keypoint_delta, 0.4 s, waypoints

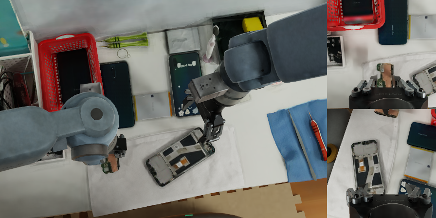R 63 1014 254, -30 94 -16, -39 3 92, 82. L -120 1000 182, 0 100 0, 99 0 10, 34. Camera 1054, 0 96 28, 100 0 0

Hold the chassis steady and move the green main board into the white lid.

R374488541542517526600511550 L376500515485501500517501501
